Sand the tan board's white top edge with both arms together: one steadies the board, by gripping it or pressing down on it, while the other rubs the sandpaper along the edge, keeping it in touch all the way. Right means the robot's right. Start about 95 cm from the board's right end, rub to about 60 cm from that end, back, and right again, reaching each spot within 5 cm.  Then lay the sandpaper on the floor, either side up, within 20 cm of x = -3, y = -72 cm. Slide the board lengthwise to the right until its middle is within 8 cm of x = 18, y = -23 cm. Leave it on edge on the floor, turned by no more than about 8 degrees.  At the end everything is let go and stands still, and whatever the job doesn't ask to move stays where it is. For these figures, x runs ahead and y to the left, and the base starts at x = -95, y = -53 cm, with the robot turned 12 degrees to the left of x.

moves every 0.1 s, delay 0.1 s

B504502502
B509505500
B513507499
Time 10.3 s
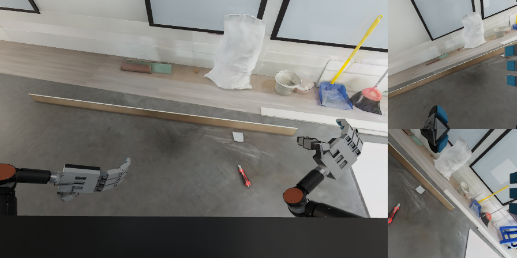C554 R628665357489574566401498486141e623633255 L393688334471538588596506528144e379639246 E500554

B516509498
B518510497
B518511497
B518511498
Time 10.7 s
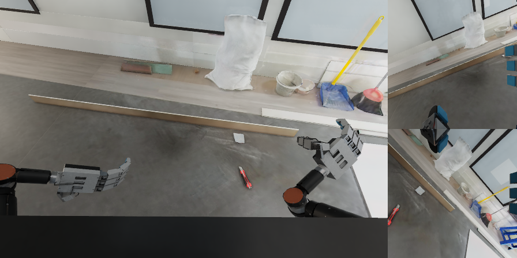C554 R628665357489574566401498486141e623633255 L393688334471538588596506528144e379639246 E500554

B519511497
B519511497
B519511497
B519511497
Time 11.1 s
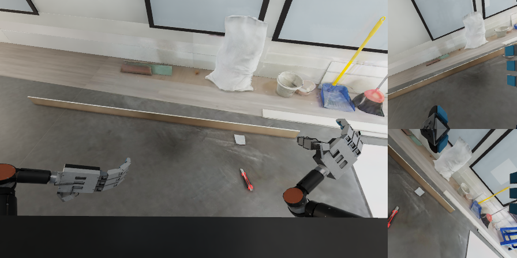C554 R628665357489574566401498486141e623633255 L393688334471538588596506528144e379639246 E500554

B518511497
B518511496
B518511496
B518511496
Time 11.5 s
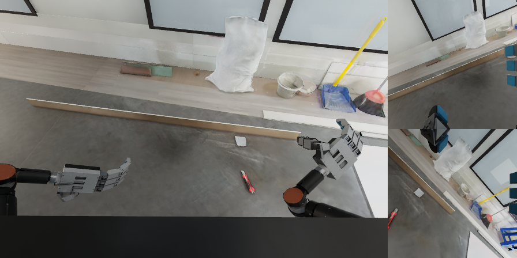C554 R628665357489574566401498486141e623633255 L393688334471538588596506528144e379639246 E500554

B519511496
B519511497
B519511497
B519511497
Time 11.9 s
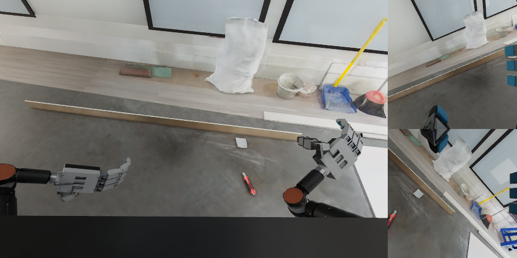C554 R628665357489574566401498486141e623633255 L393688334471538588596506528144e379639246 E500554

B518511497
B518511496
B518511496
B518511496
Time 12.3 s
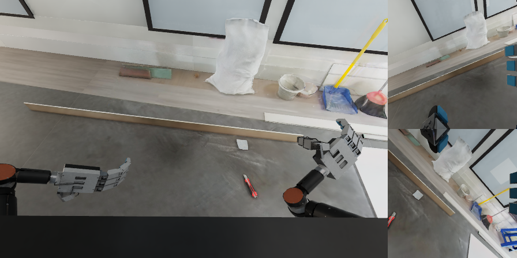C554 R628665357489574566401498486141e623633255 L393688334471538588596506528144e379639246 E500554

B518511497
B519511497
B519511497
B519511496
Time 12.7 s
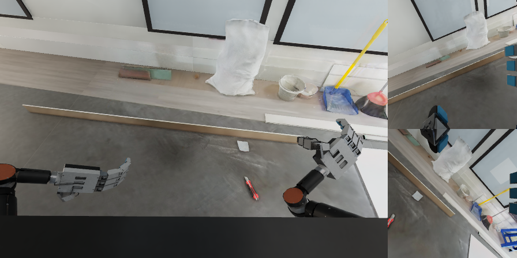C554 R628665357489574566401498486141e623633255 L393688334471538588596506528144e379639246 E500554

B519511496
B518511496
B518511496
B518511497
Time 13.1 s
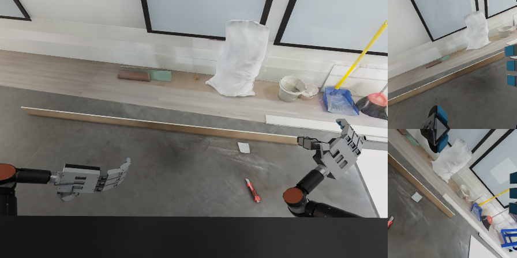C554 R628665357489574566401498486141e623633255 L393688334471538588596506528144e379639246 E500554

B518511497
B519511497
B519511496
B519511496
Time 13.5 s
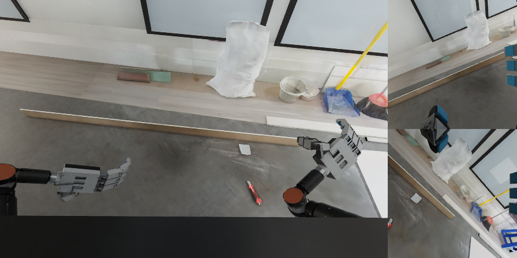C554 R628665357489574566401498486142e623633255 L393688334471538588596506528144e379639246 E500554

B518512496
B518512497
B518511497
B518511497
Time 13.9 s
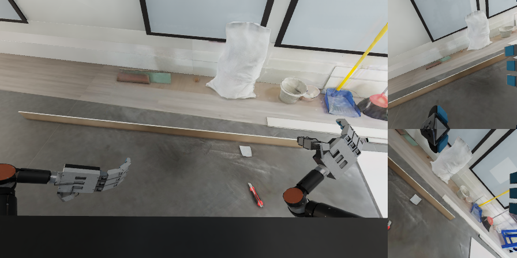C554 R628665357489574566401498486142e623633255 L393688334471538588596506528144e379639246 E500554

B519511497
B519511496
B519511496
B519511496
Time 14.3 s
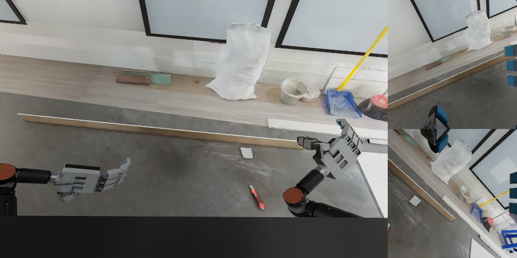C554 R628665357489574566401498486142e623633255 L393688334471538588596506528144e379639246 E500554

B518511497
B518511497
B518511496
B518511496
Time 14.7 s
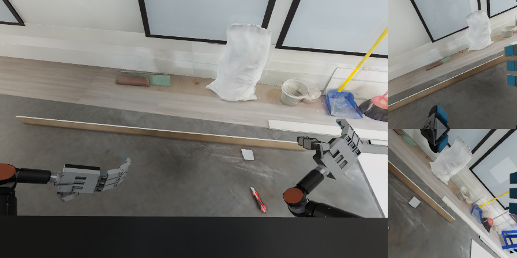C554 R628665357489574566401498486142e623633255 L393688334471538588596506528144e379639246 E500554

B518511496
B518511497
B518511497
B519511497
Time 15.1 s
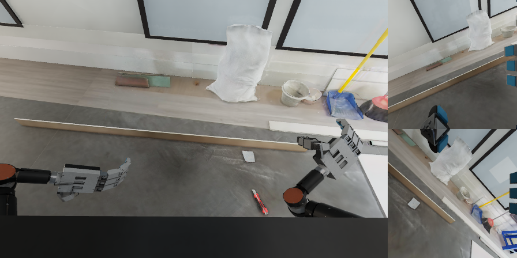C554 R628665357489574566401498486142e623633255 L393688334471538588596506528144e379639246 E500554

B519511496
B519511496
B519512496
B518512497
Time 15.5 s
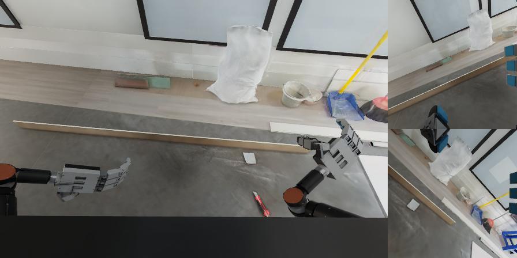C554 R628665357489574566401498486142e623633255 L393688334471538588596506528144e379639246 E500554

B518511497
B518511497
B518511496
B518511496
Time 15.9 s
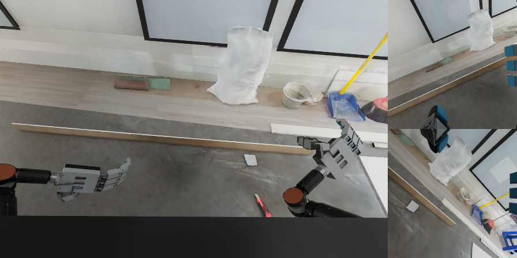C554 R628665357489574566401498486142e623633255 L393688334471538588596506528144e379639246 E500554

B518511496
B519511496
B519511497
B519511497
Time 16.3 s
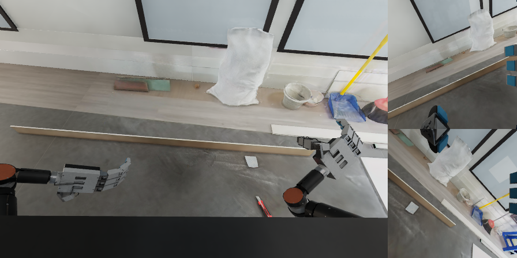C554 R628665357489574566401498486142e623633255 L393688334471538588596506528144e379639246 E500554

B519511497
B518511497
B518511496
B518512496
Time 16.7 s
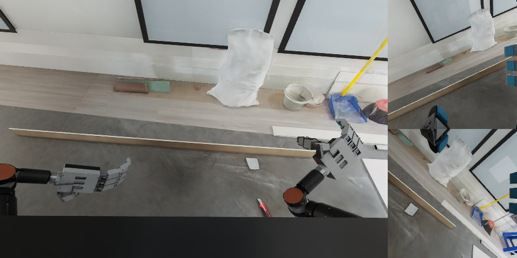C554 R628665357489574566401498486142e623633255 L393688334471538588596506528144e379639246 E500554

B518512496
B518512497
B518511497
B518511497
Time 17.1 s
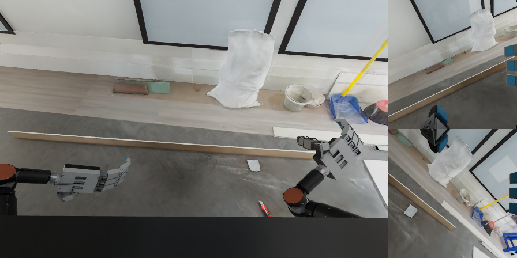C554 R628665357489574566401498486142e623633255 L393688334471538588596506528144e379639246 E500554

B519511496
B519511496
B519511496
B519511497
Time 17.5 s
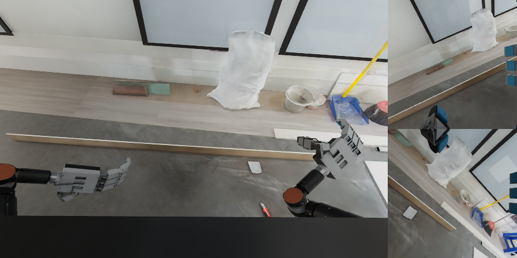C554 R628665357489574566401498486142e623633255 L393688334471538588596506528144e379639246 E500554

B518511497
B518511497
B518511496
B518511496
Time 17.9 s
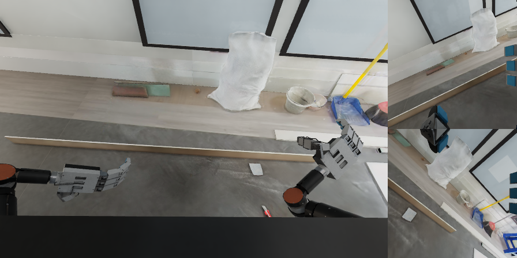C554 R628665357489574566401498486142e623633255 L393688334471538588596506528144e379639246 E500554

B518511496
B518511497
B518511497
B518511497
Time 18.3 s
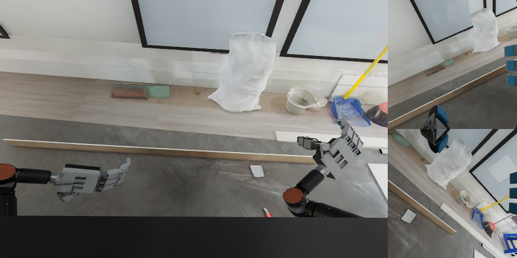C554 R628665357489574566401498486142e623633255 L393688334471538588596506528144e379639246 E500554

B518512496
B519512496
B519512497
B519511497
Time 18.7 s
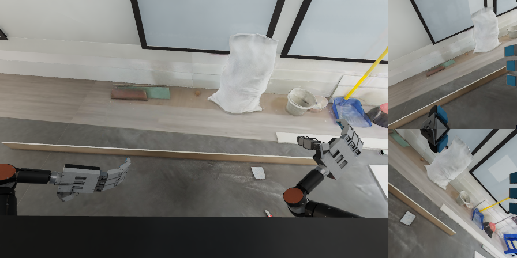C554 R628665357489574566401498486142e623633255 L393688334471538588596506528144e379639246 E500554

B518511497
B518511496
B518511496
B518511496
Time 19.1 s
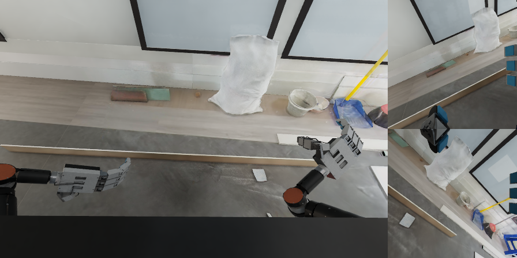C554 R628665357489574566401498486142e623633255 L393688334471538588596506528144e379639246 E500554

B518511497
B518511497
B518511497
B519511496
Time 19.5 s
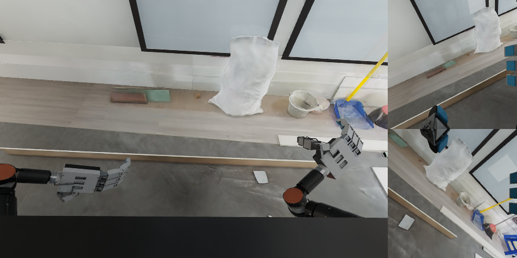C554 R628665357489574566401498486142e623633255 L393688334471538588596506528144e379639246 E500554

B519511496
B519511496
B518512497
B518512497
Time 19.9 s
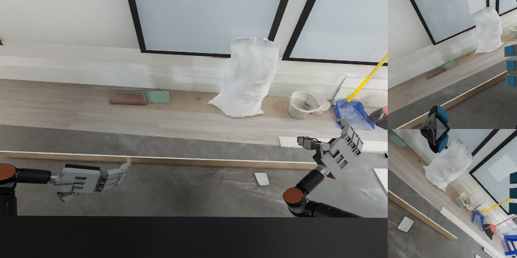C554 R628665357489574566401498486142e623633255 L393688334471538588596506528144e379639246 E500554

B518512497
B518511496
B518511496
B518511496
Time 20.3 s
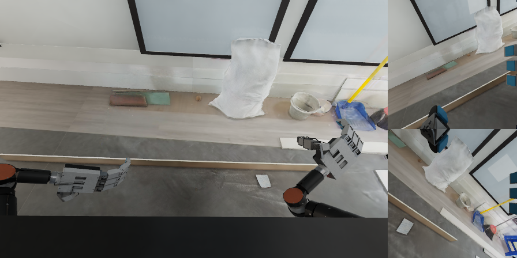C554 R628665357489574566401498486142e623633255 L393688334471538588596506528144e379639246 E500554

B518511497
B518511497
B519511497
B519511497
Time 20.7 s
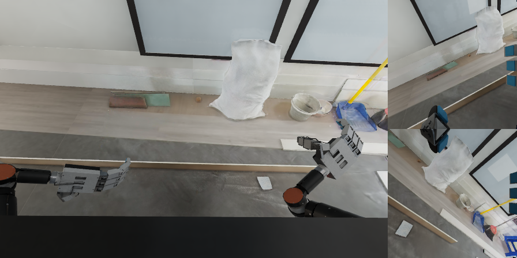C554 R628665357489574566401498486142e623633255 L393688334471538588596506528144e379639246 E500554

B519511496
B518512496
B518512496
B518512497
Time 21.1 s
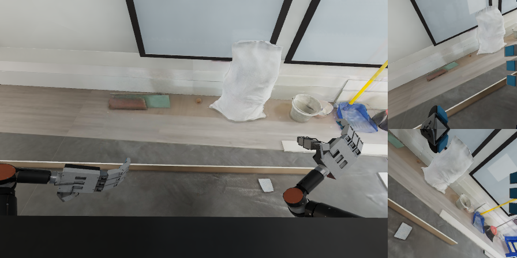C554 R628665357489574566401498486142e623633255 L393688334471538588596506528144e379639246 E500554

B518511497
B518511496
B518511496
B518511496
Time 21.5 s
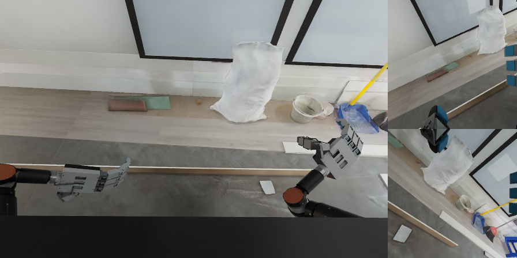C554 R628665357489574566401498486142e623633255 L393688334471538588596506528144e379639246 E500554

B518511497
B518511497
B518511497
B519511497
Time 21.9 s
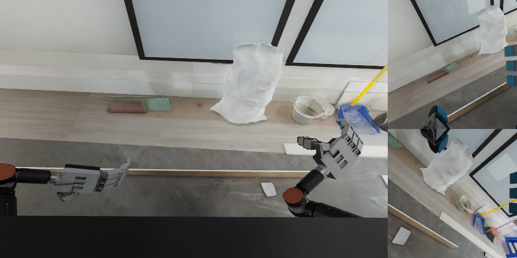C554 R628665357489574566401498486142e623633255 L393688334471538588596506528144e379639246 E500554

B519511496
B519512496
B518512496
B518512496
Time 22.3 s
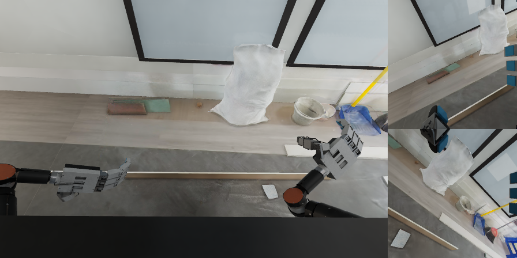C554 R628665357489574566401498486142e623633255 L393688334471538588596506528144e379639246 E500554

B518511497
B518511497
B518511497
B518511497
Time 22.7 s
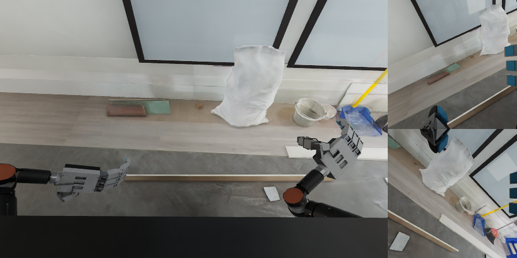C554 R628665357489574566401498486142e623633255 L393688334471538588596506528144e379639246 E500554

B518511496
B518511496
B518511496
B518512497
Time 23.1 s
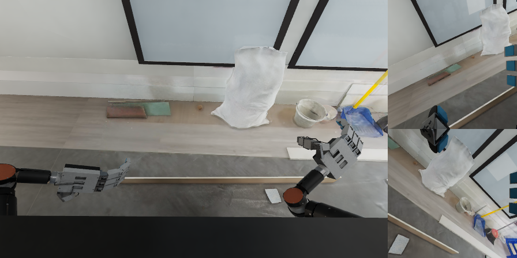C554 R628665357489574566401498486142e623633255 L393688334471538588596506528144e379639246 E500554

B518512497
B519512497
B519511496
B519511496
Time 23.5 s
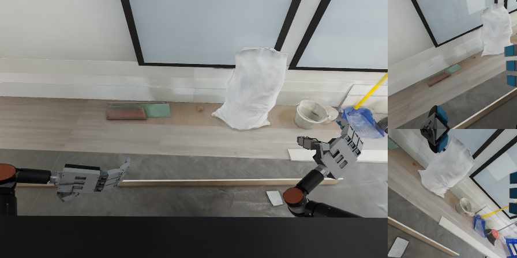C554 R628665357489574566401498486142e623633255 L393688334471538588596506528144e379639246 E500554

B518511496
B518511496
B518511497
B518511497
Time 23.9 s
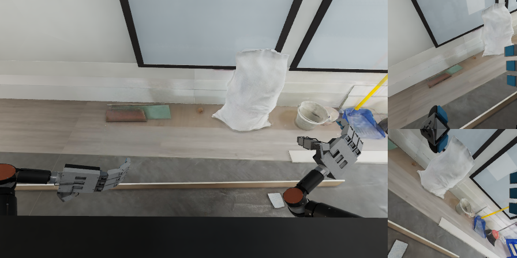C554 R628665357489574566401498486142e623633255 L393688334471538588596506528144e379639246 E500554

B518512497
B518512497
B518512496
B518511496
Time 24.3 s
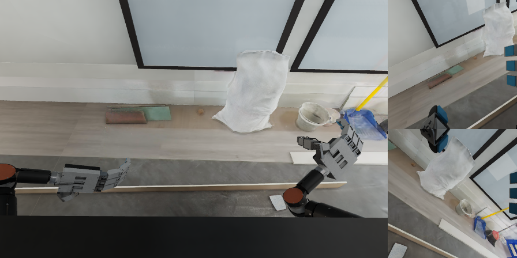C554 R628665357489574566401498486142e623633255 L393688334471538588596506528144e379639246 E500554

B518511496
B518511497
B518511497
B518511497
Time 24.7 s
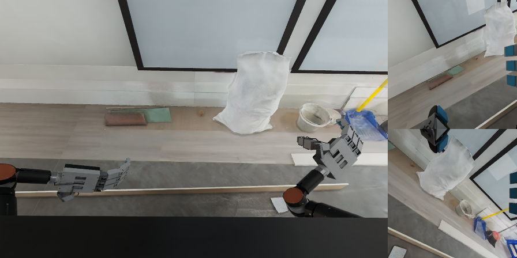C554 R628665357489574566401498486142e623633255 L393688334471538588596506528144e379639246 E500554

B518511496
B518512496
B518512496
B518512497
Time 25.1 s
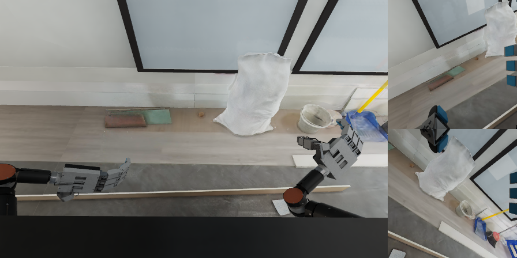C554 R628665357489574566401498486142e623633255 L393688334471538588596506528144e379639246 E500554

B519511497
B519511497
B514509497
B510507498
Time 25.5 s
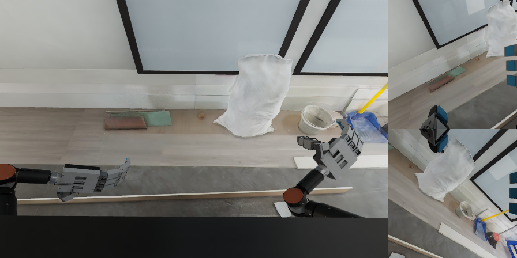C554 R628665357489574566401498486142e623633255 L393688334471538588596506528144e379639245 E500554

B505504499
hold
hold
hold
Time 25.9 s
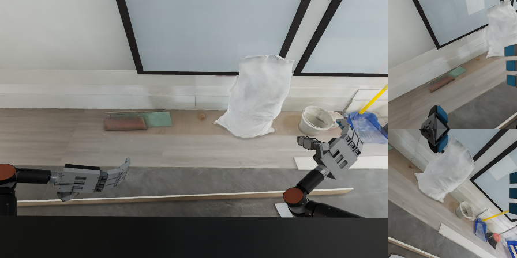C554 R628665357489574566401498486142e624633255 L393688334471538588596506528144e379639246 E500554

R501502497498499499500 L499500500499498499495
R501504494496498498500 L498500500499496498495
R503509487493495496493 L495501501498491496496
R504513482490493494493 L492502501495487495495
R506517476487492493493 L491502501494484493492
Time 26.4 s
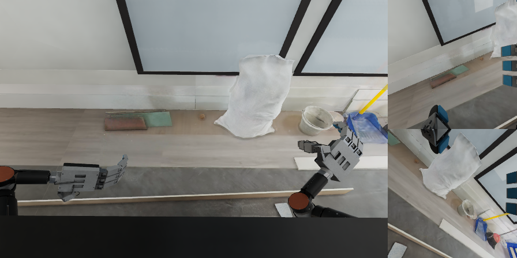C554 R629669352490582557402502479133e632632249 L391689334463544582592503540134e382639246 E500554

R506519472485490492492 L490502501494481492493
R507520472485489491493 L490502501494481492494
R507520472484490491493 L490502501494481492493
R507520471484490491492 L489502501494481492492
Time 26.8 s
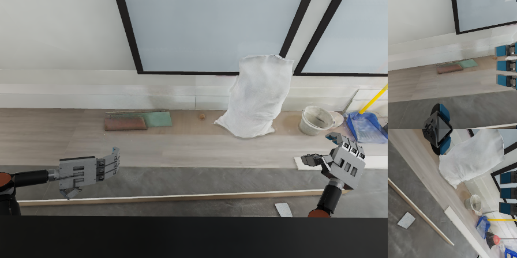C554 R631677342494593537407508465118e644629241 L387689335449555566578498562120e388640245 E500554

R507519471485489491493 L489502501494481492493
R507519472484490491492 L489502501494481492493
R507520472484490491492 L490502501494481492494
R507520472485490492493 L490502502494480492492
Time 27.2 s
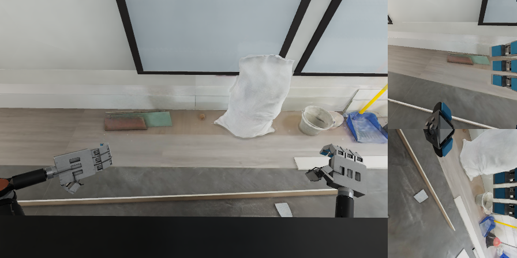C554 R634686329504599512415509448102e656623234 L382690335440567543556497583105e395640246 E500554

R507519472484490492493 L490501502494481492493
R505516476486491492494 L490501501494481492492
R505514480489493493500 L489502502495481492493
R503510486493495496500 L490502502495481492492e504499499
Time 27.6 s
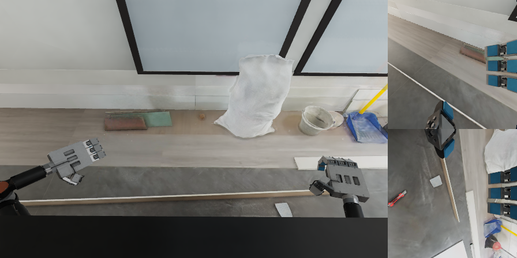C554 R636694318516598491425506434089e664617231 L377691336439577518529500596090e401639249 E500554

R502505492496497498500 L490501501494481491493e501500497
R501502496498499499500 L491502500494484493496
L492501501496486495500
L495500501498491496500e497501495
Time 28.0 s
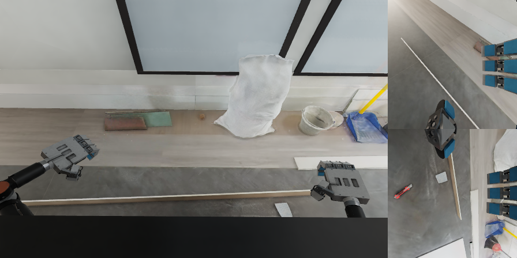C554 R637696315519597486428505431087e665616230 L372692336448585493500508600077e403638249 E500554

L497501501498494497500e491503491
L499502499499497499500
hold
hold
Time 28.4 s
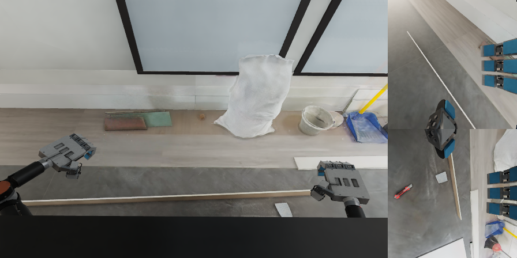C554 R637696315519597486428505431087e665616230 L372692336450586490495509599077e403639248 E500554

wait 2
R500507500e500507500 L500507500e499507501
R500514500e500514500 L500514500e499514501
R500518500e500517500 L500517500e499518501
R500518500e500517500 L500517500e499517501
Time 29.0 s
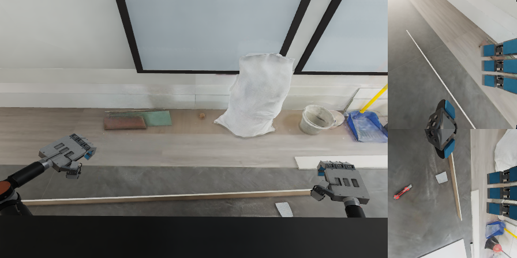C554 R637696314519597486428504431087e665616230 L372692336450586489495509599077e403638248 E500554

R500517500e501517500 L500517500e499517501
R500517500e501517500 L500517500e499518501
R500517500e500517500 L500518500e499517501
R500517500e500517500 L500518500e499517501
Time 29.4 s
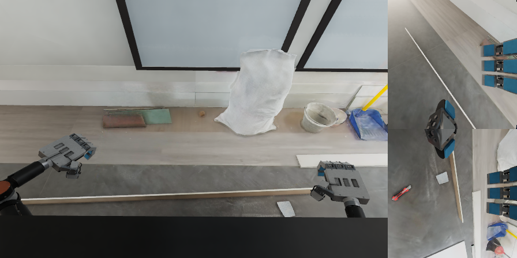C554 R637696314519597486428504431087e665616230 L372692336450586489495509599077e403638248 E500554

R500517500e500517500 L500517500e499517501
R500518500e500517500 L500517500e499517501
R500518500e500517500 L500517500e499518501
R500517501e501517500 L500517500e499518501
